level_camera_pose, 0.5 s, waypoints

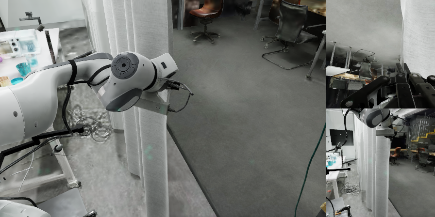R 24 485 742, 33 63 70, -91 2 41, 4. Camera 1027, 0 62 78, 100 0 0
R506621436533563570409502541004

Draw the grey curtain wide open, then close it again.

R499621455532565569409500542000
